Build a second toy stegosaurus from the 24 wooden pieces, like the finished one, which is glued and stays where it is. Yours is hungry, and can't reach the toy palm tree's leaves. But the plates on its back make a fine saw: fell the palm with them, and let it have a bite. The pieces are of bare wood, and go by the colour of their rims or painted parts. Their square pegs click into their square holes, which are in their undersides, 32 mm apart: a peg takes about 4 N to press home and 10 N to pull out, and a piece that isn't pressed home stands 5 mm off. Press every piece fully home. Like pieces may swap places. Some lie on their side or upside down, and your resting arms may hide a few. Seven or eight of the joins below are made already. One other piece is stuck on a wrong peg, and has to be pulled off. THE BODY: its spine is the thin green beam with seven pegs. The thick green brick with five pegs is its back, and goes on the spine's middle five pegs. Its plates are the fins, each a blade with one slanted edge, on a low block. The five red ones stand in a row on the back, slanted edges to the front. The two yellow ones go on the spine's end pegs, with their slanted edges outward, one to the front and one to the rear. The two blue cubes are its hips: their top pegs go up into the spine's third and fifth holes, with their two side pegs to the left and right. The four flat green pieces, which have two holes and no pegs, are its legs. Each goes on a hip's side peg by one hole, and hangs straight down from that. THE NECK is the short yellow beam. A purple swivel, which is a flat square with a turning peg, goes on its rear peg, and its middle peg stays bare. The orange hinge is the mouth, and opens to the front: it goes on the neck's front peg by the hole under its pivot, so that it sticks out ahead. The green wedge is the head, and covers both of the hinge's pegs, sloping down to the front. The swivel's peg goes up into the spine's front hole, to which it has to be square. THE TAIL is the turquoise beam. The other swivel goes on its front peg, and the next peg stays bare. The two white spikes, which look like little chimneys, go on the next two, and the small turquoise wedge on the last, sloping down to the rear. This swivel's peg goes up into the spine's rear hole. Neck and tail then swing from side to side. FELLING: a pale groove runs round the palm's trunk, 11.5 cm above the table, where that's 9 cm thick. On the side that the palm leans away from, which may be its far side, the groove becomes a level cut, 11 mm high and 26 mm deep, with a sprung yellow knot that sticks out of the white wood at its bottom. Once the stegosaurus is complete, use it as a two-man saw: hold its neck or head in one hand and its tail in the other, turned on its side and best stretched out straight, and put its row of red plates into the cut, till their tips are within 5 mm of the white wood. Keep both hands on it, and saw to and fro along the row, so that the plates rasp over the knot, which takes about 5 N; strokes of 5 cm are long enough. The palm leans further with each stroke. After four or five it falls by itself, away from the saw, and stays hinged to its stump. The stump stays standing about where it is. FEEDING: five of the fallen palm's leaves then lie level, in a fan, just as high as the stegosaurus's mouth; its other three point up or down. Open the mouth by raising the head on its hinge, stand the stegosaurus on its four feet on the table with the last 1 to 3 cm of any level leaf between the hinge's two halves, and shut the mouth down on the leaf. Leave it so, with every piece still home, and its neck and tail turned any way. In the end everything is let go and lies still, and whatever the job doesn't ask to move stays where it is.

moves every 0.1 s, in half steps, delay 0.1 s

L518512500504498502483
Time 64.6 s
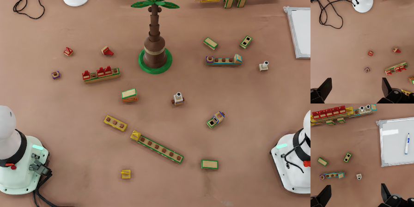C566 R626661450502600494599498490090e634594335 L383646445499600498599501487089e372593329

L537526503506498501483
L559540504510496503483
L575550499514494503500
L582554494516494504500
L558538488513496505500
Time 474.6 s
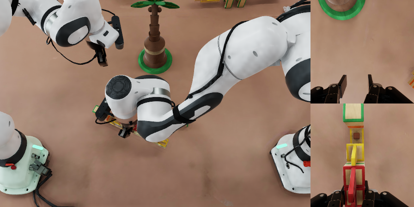C566 R478742333500600503543497590032e580615332 L448726397499600500522500402042e382593323

R500498491493500496490
R500498496
hold
hold
hold
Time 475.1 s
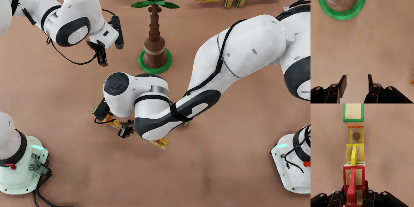C566 R478742332502600500543500590032e580616333 L448726397499600500522500402042e382593323

hold
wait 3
R500488500 L512484511
R500476500 L524466524
R510442512499486502490 L545434547
R520412522497472505490 L563408565
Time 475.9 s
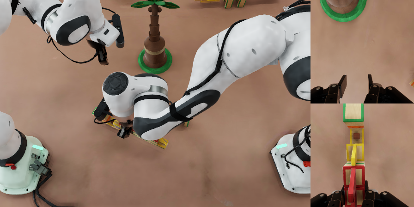C566 R477741332502600499543500590032e580616333 L449723399500600501522501402042e382593324

R538406540499466506490 L567404569
R552412555501466507490 L566412569
R568430561503468506490 L559428565
R565456543503476504490 L541456551
R571470546503474504490 L532466546
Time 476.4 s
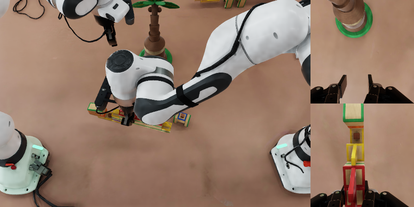C566 R480728340499600496524504597032e588610335 L460706409502600500521500402042e383594327

R574476553502472505490 L528470542499498506500
R573478554503470508490 L523472537501498507500
R576482565504468509490 L515478531503498508500
R578486571503468511490 L508488523503496506500
R575488564504470509490 L501494516503496506500
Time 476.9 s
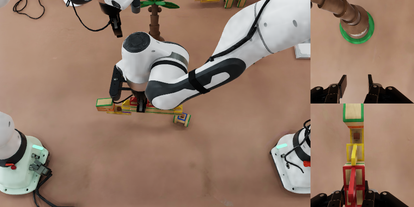C566 R490726350498600494504506600032e596605336 L465701413503600499520498402042e384595332

R575496564505468512490 L498498512503496508500
R575504567505466512490 L496498512503496508500
R570506560505468512490 L496498512503496508500
R572516561506468510490 L499498511503498506500
R570524560508468511490 L500498509
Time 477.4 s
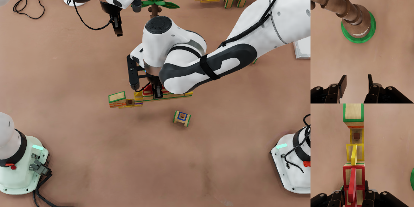C566 R501728364494599492480507598032e602602338 L465701415500600500521499402042e384595334

R564526554508470511490 L502500505
R561540548506470510490
R555550542506468510490
R547554536506470510490
R531558523506474510490
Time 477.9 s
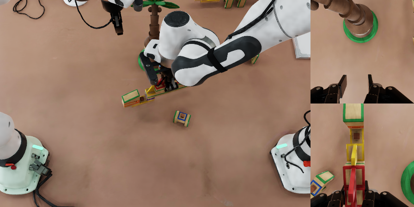C566 R511736374491599492459504591032e605603342 L465701416499600500521500402042e384596335

R519558515504478509490
R510554507505482507490
R507548508503486506490
R507534508506490506490
R508528511507494504490
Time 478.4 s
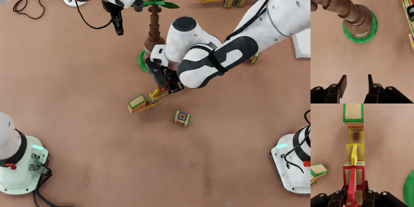C566 R512745375488599489450503586032e604605346 L466701415500600500521500402042e384596335

R508524511508496502490
R509524509508496502490
R509522509506498501490
R509522509506498501490
R509522509506498501490
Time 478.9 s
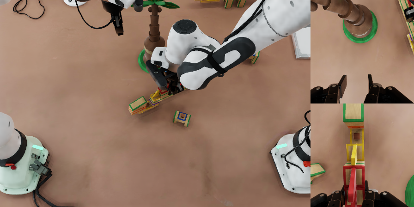C566 R512748375488599489449503586032e603607348 L466701415500600500521500402042e384596335

R506520510508498502490
R506518510508498502490
R505514507508500502490
R505510507506500501490
R505508507507500499490
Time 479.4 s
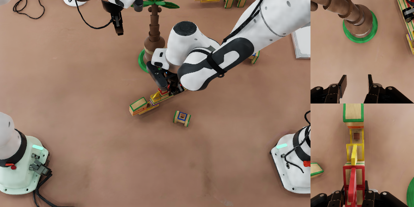C566 R513749375487599489448503586032e602607349 L466701415500600500521500402042e384596335

R505506507509500500490
R505506507509500500490
R504506505506500501490
R505504498
R505502498
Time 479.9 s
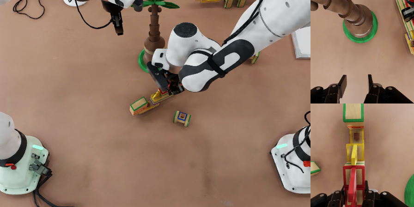C566 R513750376487599491448500585032e602608349 L465701415500600500521500402042e384596335

R505502498
R505502498
R505502498
R505502498
R505502498
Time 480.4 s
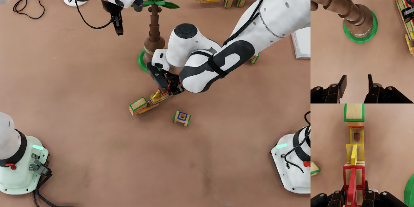C566 R513750376487599492448500585032e602607349 L465701415500600500521500402042e384596335

R505502498
R505502498
R505502498499500497514 L489500487
R505502498499500497510 L478500477
R507490499499500497510 L458498455
R509480500498500499506 L444496439
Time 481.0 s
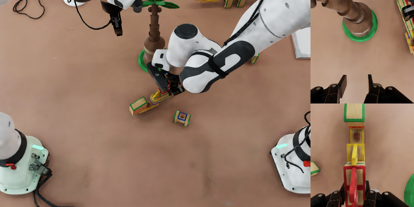C566 R513751376487599492448500585043e602607349 L463701414498600500521501402042e384595332

R504470502 L447494438
R504448505 L443492432501500494500
R508426506 L440492430501500494500
R510424503 L449494439500500491500
R512410502 L456494447500500491500
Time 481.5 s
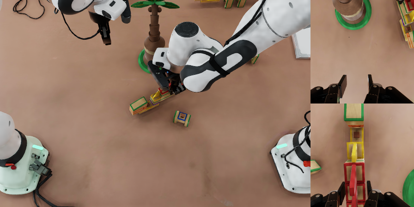C566 R514746377487599493449499586042e604605346 L452701402495600500522501402042e381592319

R514402499 L463494458500500491500
R513410498496508500500 L481494472500502491500
R511422497494520499500 L495494484499502488500
R508440493492534498517 L507494490499502488500
R505454491490544497517 L512494495498502487500
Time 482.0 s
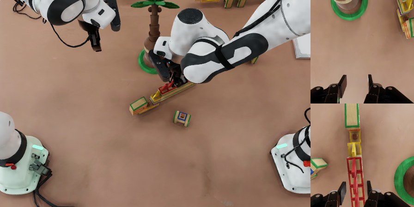C566 R515735379487599494455500589042e609600340 L446701398495600501522502402042e380592309

R503462490488550498517 L514494496497502489500
R501464489488552498500 L514494496497502489500
R500462491488552498500 L512494495498502490500
R500460491488552496500 L509496496499502493500
R499458493488554496500 L506498494
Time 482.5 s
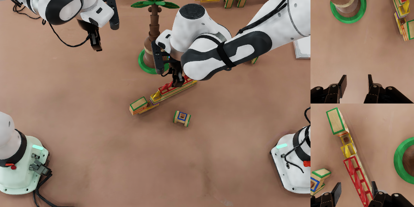C566 R516731379487599494485504599059e610599337 L448701398499600500521500402042e379592308

R497458492489554499500 L502500496
R495458493489552499500 L499500497
R496458491489552499500
R497458489488552498500
R497458489488552498500
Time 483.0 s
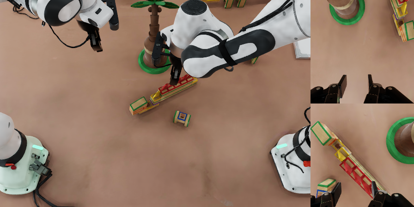C566 R517727379487599494520508598059e612598335 L448700397500600500521500402042e378592307

R496458491488552498500
R496458491488552498500
R493458492488552498500
R493458492488552498500
R493458492488552498500
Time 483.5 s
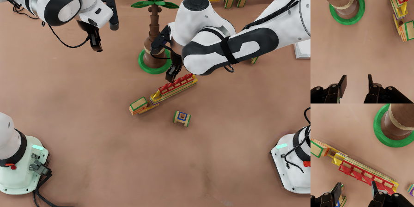C566 R517724379488599494553511584059e613597333 L448700397500600500521500402042e378592307

R491456491488552498500
R490456493487552500500
R490456493487552500500
R494458494487552500500
R496462495487552500500
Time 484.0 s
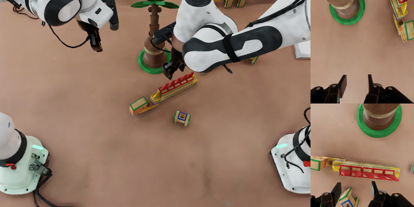C566 R518720379488599494581513558059e614596330 L448700397500600500521500402042e378592307

R496472495487552500500
R496482495487552500500
R497490494488552498500
R496496491488552498500
R494500490487552500500
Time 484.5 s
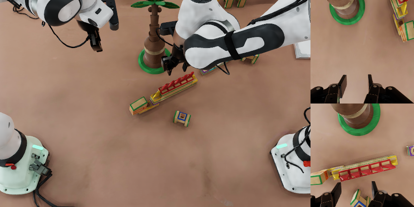C566 R519720381488599494595513529059e615595330 L448700397500600500521500402042e378592307

R491504491487552500500
R488508493488552501500
R485510494488552501500
R482512495488552501500
R482514495487552502500
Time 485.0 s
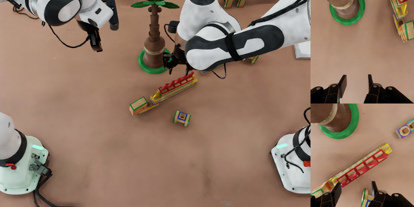C566 R521721380489599494599511494059e615596330 L448700397500600500521500402042e378592307

R480516496487552502500
R480518496487552502500
R480520496487552502500
R477520497487552502500
R477520497488552501500
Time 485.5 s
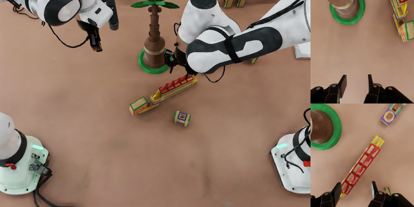C566 R522725380488599494590508457059e614596331 L448700397500600500521500402042e378592307

R477520497488552501500
R477520497488552501500
R479520498488552501500
R480520499488552501500
R480520499488552501500
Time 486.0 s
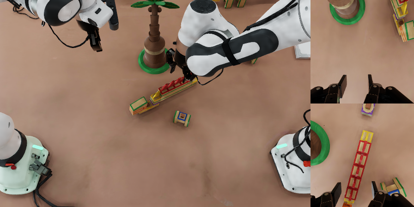C566 R521728380488599493572504431059e613597332 L448700397500600500521500402042e378592307

R480518499490542502500
R479516498490534502500
R479510498492520503500
R479506500495512502500
R478502500496504503500
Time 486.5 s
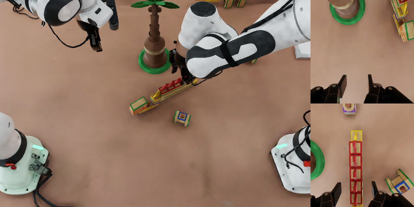C566 R521731380488599493553500415059e612597333 L448700397500600500521500402042e378592307

R478500500
R478500500
R479500500
R481500501
R481500501
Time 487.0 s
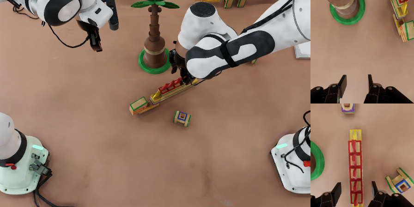C566 R521731380487599493552501415059e611597334 L448700397500600500521500402042e378592307

R486500501
R489500499
R496500498
hold
R504498497
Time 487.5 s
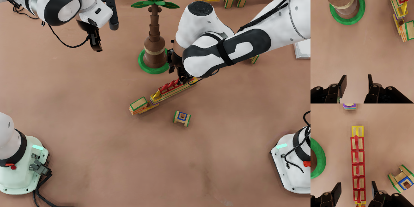C566 R518731380486599492552500414059e610598335 L448700397500600500521500402042e378592307

R504498497
R504498497
R504498497
R504498497
R504498497
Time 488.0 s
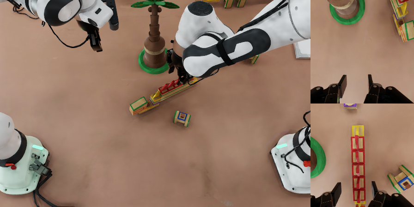C566 R518731380486599492552500415059e610598335 L448700397500600500521500402042e378592307

R504498497
R504498497
R504508497
R504520497
R500538496
R497558494
R491570495
R488574498
R488562501
R491554504
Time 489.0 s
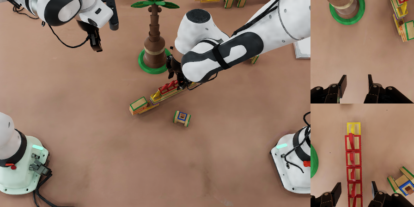C566 R518739378487599490552498415059e607601339 L448701397500600500521500402042e379592307

R492544507
R493536510
R493530512
R493530512
R493528512
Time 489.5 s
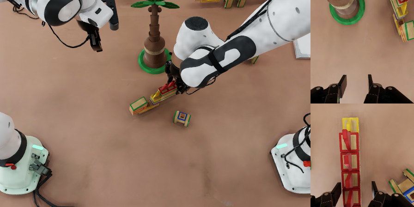C566 R517746377486598489553498415059e604603342 L448700397500600500521500402042e379592308

R492530511
R492524511
R491522513
R491520513
R493516514
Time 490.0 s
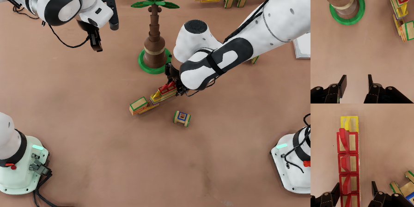C566 R517748376486598489553498415059e602605344 L448700397500600500521500402042e379592308

R493514514
R493512514
R493510514
R493510514
R494510511
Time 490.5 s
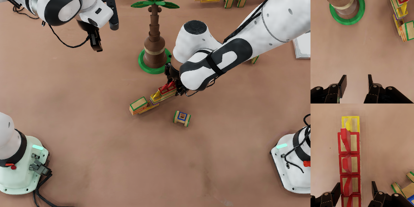C566 R517749377486599490553499415059e602605344 L448700397500600500521500402042e379592308

R494508506
R496506503
hold
hold
R502496501
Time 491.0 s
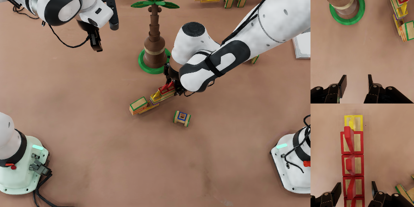C566 R516751378486599492552500415059e600606345 L448700397500600500521500402042e379592308

R503496499
R503496499
R503496499
R503496499
R503496499
R503496499
R503496499498500499460
R503496499498500499460
R503496499498500499460
R503498499498500499460
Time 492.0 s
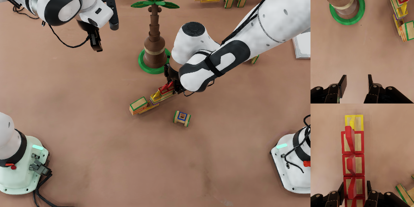C566 R516751378486599492552500415032e600606345 L448700397500600500521500402042e379592308

R503498499498500499468
R503498499498500499468
R503498499498500499468
R503498499
R503498499
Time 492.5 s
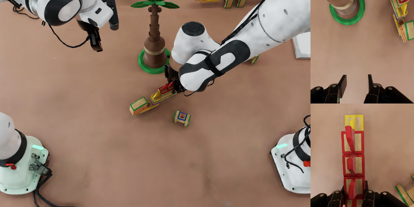C566 R516751378487599491552499415032e600606345 L448700397500600500521500402042e379592308

hold
hold
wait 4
R500488500
R500478500
R501450503504500497490
